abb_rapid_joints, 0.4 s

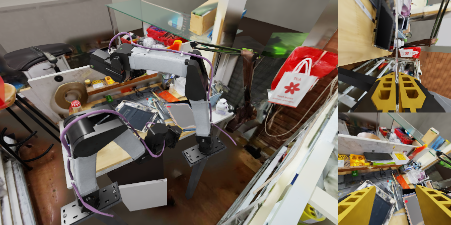R joints 48 105 106 -69 60 42, 366 -65 293, 76 -45 -47, -29 -88 36, 75. L joints -79 109 34 57 -8 -91, 108 -182 80, 31 -90 -30, 7 -29 95, 2. Camera -266 75 682, 61 -32 -73, -45 -89 1
T_ROB_R: MoveAbsJ [48.1,105.3,105.5,-69.4,60.1,41.9], vmax, fine, tool0;
T_ROB_R: g_MoveTo 74.6;
T_ROB_L: MoveAbsJ [-79.4,109.2,34.1,57.4,-7.9,-90.7], vmax, fine, tool0;
T_ROB_L: g_MoveTo 2.2;

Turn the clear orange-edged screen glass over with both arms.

T_ROB_R: MoveAbsJ [48.1,105.0,105.7,-69.1,60.1,40.9], vmax, fine, tool0;
T_ROB_L: MoveAbsJ [-79.6,103.7,42.7,42.9,-23.0,-83.9], vmax, fine, tool0;
T_ROB_L: g_MoveTo 0.0;
